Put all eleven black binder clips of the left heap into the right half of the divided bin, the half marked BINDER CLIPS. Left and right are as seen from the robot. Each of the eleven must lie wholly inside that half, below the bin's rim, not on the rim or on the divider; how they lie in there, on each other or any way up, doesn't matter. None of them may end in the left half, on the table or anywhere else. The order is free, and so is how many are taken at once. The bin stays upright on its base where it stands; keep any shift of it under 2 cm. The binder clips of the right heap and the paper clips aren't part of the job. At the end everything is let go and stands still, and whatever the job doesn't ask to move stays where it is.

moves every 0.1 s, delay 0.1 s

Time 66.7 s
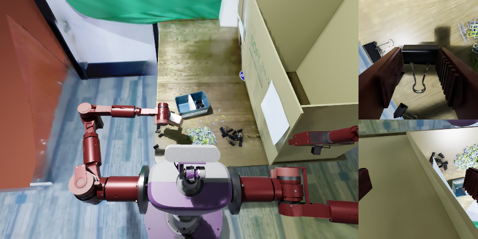C560 R627708343495595532400495498093e692686277 L489792413509597522593499463031e392720386

L530473532504490497490
L531473532504490498490
L531473531504490498490
L531472531504489497490
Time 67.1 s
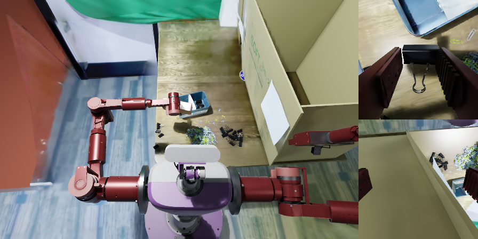C560 R627708343495595532400495498093e692686277 L502780426509595529598498478031e406713389

L530472532504489497490
L531472532504490498490
L531473531503490498490
L531473530503489497490
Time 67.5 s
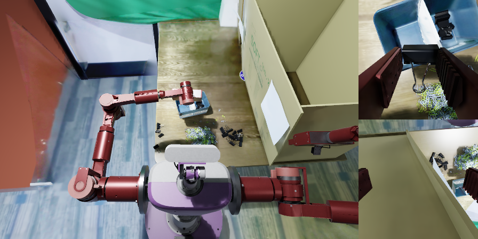C560 R627708343495595532400495498093e692686277 L514769440507593536600495494031e422706389

L531472531504489497490
L531473531504490497490
L519484517502494499490
L506495503
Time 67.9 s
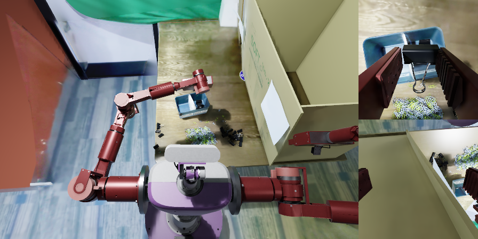C560 R627708343495595532400495498093e692686277 L526758452505591541599491508031e438701386

L500500500
hold
hold
L503515504e503509500
L510551514499499499490e514529498
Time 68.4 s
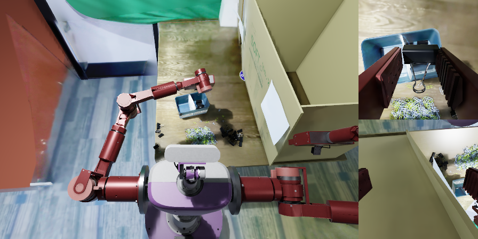C560 R627708343495595532400495498093e692686277 L527759453505591541599491509031e442702385

L516589519e526549493
L516606517e533558486
L514596509500501501490e531554483
L510563502e521536486
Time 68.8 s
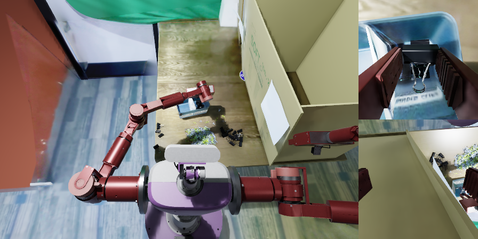C560 R627708343495595532400495498093e692686277 L533793460505591540599490510031e451718382

L505526499e508515494
L501505500
hold
hold
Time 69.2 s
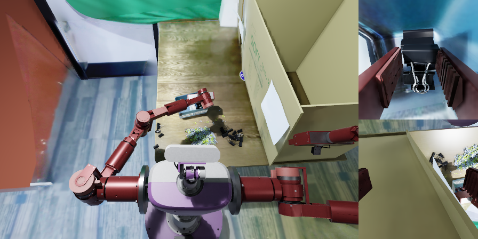C560 R627708343495595532400495498093e692686277 L534805461504591540599491509031e456726378

hold
L500500500501500500514
L500500500501500500507
hold
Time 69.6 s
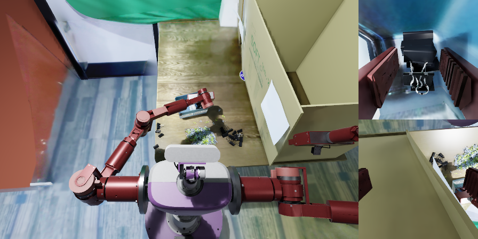C560 R627708343495595532400495498093e692686277 L534804461504591541599491509039e456726379

hold
hold
hold
hold
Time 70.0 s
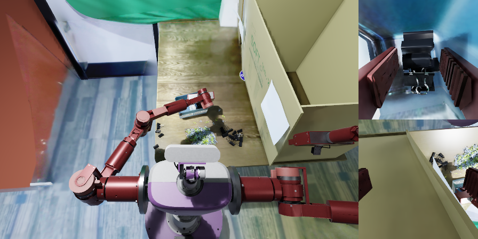C560 R627708343495595532400495498093e692686277 L534804461504591541599491509038e456726379

L500489500
L500478500
L499464499
L498454498
L488457488496493500513
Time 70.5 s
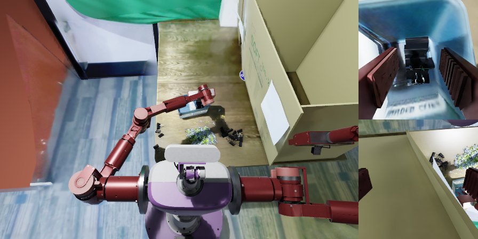C560 R627708343495595532400495498093e692686277 L534793461504591541599491509038e453720381

L478464477491486499513
L474470471492487500500e475473510
L472472470494490500500e468474511
L471473470497495500500
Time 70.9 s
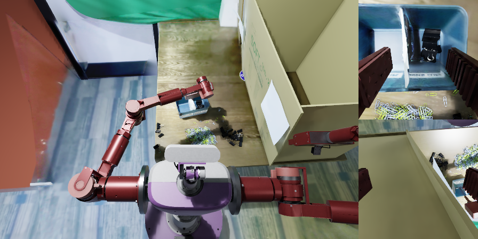C560 R627708343495595532400495498093e692686277 L525779450499595532596492526051e445710384

L471473470
L482484483
L494495497
hold
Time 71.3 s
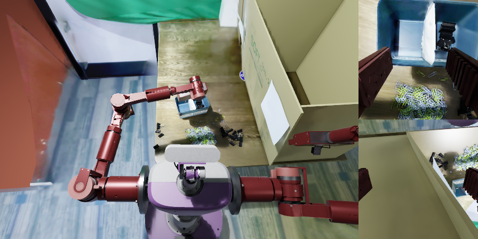C560 R627708343495595532400495498093e692686277 L516770441498595530595493530051e432704388

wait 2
L498503498e498502500
L490510492499498500500e490506502
L480520484497496501500e480512504
L470528476496495501500e471518504
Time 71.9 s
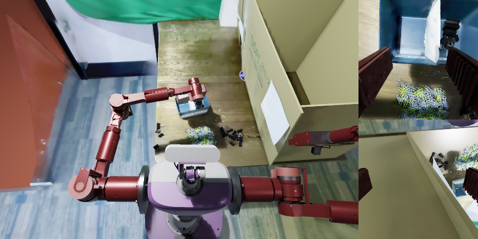C560 R627708343495595532400495498093e692686277 L514773439497596529595493531051e429706388

L463534467495495501500e462524503
L456537459495494501500e455528501
L452538452495493500500e451530498
L450536448495492500500e449531494
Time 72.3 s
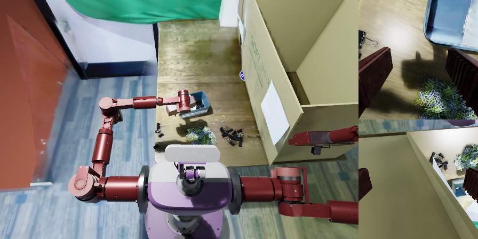C560 R627708343495595532400495498093e692686277 L497788423494597522592497540051e413716389

L449533444495492500500e450531490
L451528442495493500500e452529486
L455522444496494500500e456526484
L460517449497494499500e461522483
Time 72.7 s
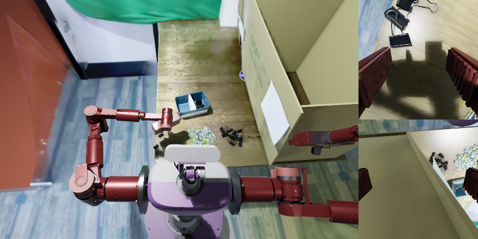C560 R627708343495595532400495498093e692686277 L477800400492599515586499551051e393728385

L467512456498495499500e467518484
L475508467498496500500e476513487
L485504480e486507492
L494502493e494503497
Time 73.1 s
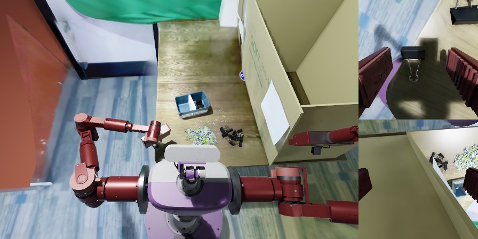C560 R627708343495595532400495498093e692686277 L465805384492599511583501556051e381735379

L499501499
hold
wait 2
L500506500
L500512500500499500500
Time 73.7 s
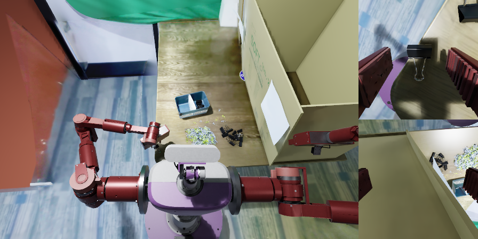C560 R627708343495595532400495498093e692686277 L464805383492599511583501556051e380736378

L500514500
L500514500500498500500e499518493
L500511500e499519492
L500509499
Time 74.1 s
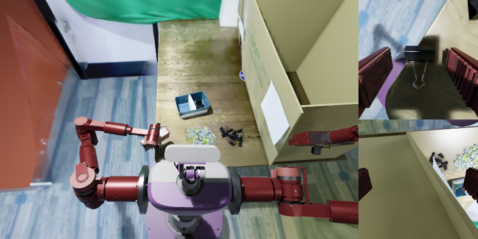C560 R627708343495595532400495498093e692686277 L464811382492599511582500558051e380740377

L500507500
L500506500
L500505500e499512494
L500504500e499514493
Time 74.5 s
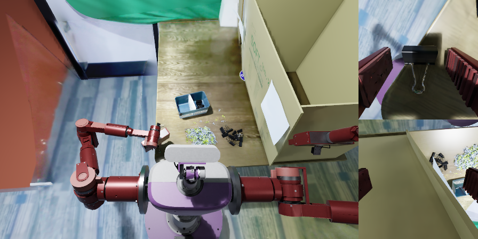C560 R627708343495595532400495498093e692686277 L464813382492599511581500558051e380744376

L500503499500500500466
L500501500500500500466
L499500500500500500486
L499500500500500500487
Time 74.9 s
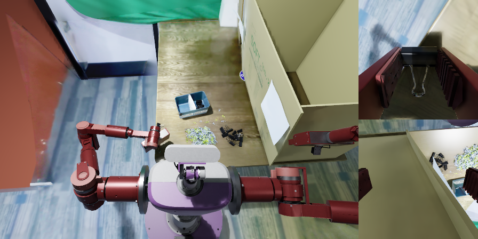C560 R627708343495595532400495498093e692686277 L464814382492599511581500558031e380746374

L500500500500500500487
hold
L500496500
L500492500
L502486503
L504480506e506500503
L513477515502503500490e514498507
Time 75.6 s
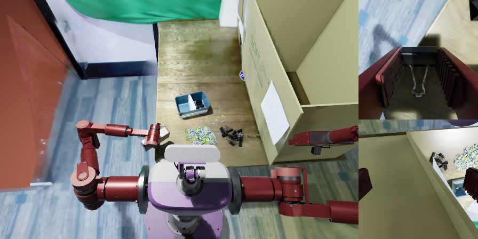C560 R627708343495595532400495498093e692686277 L464810383491599511581500558031e381745376

L520478522503506500490
L525475530504507500490
L528472534505507500490
L530471535505506500490
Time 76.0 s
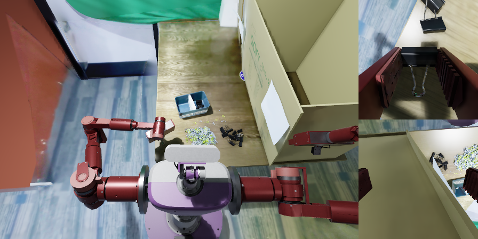C560 R627708343495595532400495498093e692686277 L473800393492598517586498551031e389741380

L530471535505506500490
L530471535505507500490e528482511
L530472535505507500490e528481510
L530472535504506500490
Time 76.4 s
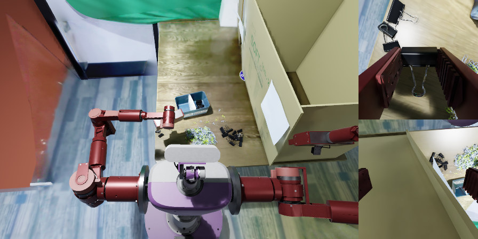C560 R627708343495595532400495498093e692686277 L485788408494597524591495542031e401732386

L530471535504506500490
L530471535505507500490
L530471535505507500490
L530471535505506500490
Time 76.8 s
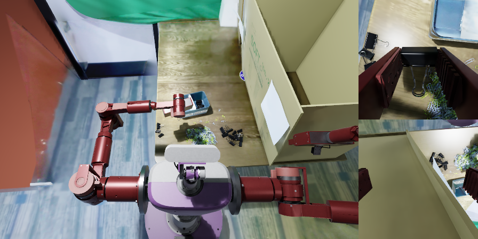C560 R627708343495595532400495498093e692686277 L498776423497595531595493531031e412722388

L530471535505506500490
L530471535505507500490
L530471535505506500490
L530471534504506500490
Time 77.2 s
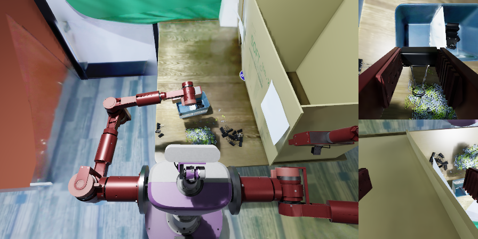C560 R627708343495595532400495498093e692686277 L510764438500593537597491521031e424713389

L530471534504507501490
L530471535505506500490
L531471534505506500490
L518484519503504500490e521483493
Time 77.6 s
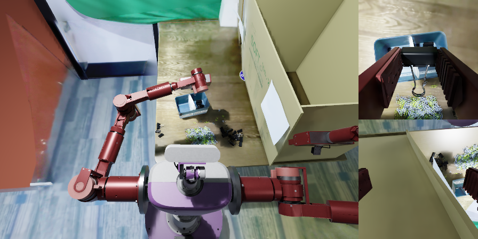C560 R627708343495595532400495498093e692686277 L523752453504590543599491511031e437705387

L505496504e505491498
hold
hold
hold
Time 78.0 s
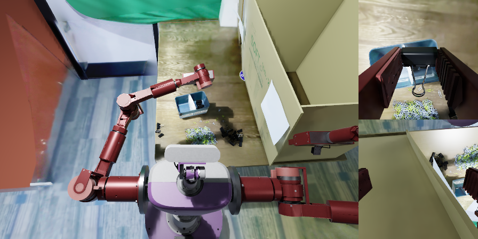C560 R627708343495595532400495498093e692686277 L526750456505590544599491508031e442702385

L503516505499499500490e506508499
L510558516e517530496
L516602523499499500490e527554492
L516622518e532564485
L513611508500501500490e529558481
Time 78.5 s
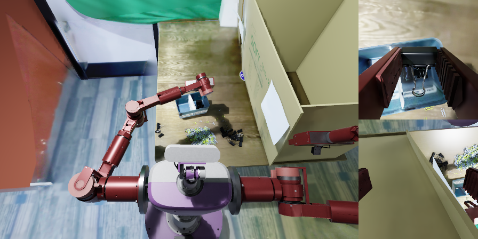C560 R627708343495595532400495498093e692686277 L530779463504590544599490510031e448715383

L508574501e519539485
L503530499e510516492
L501506500
hold
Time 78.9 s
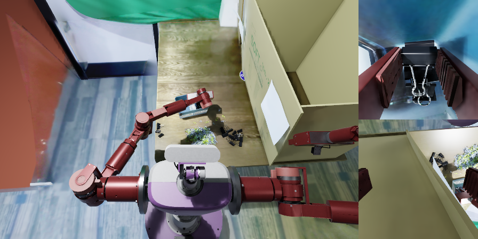C560 R627708343495595532400495498093e692686277 L533804464505590544599490509031e455729378

hold
hold
L500500500500500501514
L500500500500500501508
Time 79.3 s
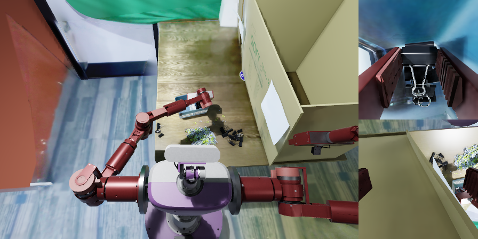C560 R627708343495595532400495498093e692686277 L533804464505590544599491509035e456729378

hold
hold
hold
hold
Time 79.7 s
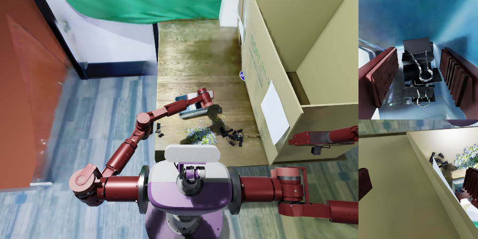C560 R627708343495595532400495498093e692686277 L534804464505590544599491508039e456729378

hold
L500489500
L500478500
L499464499
L498455498
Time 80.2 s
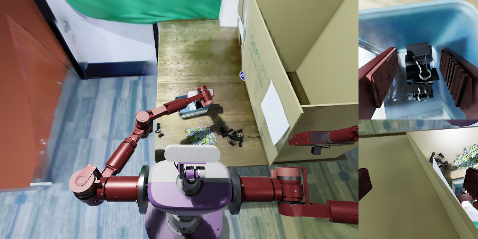C560 R627708343495595532400495498093e692686277 L533797464504590544599491509039e455726379

L487458488495494498509
L478466478490487497509e480472511
L472471474488485498500e478474510
L470472472488485498500
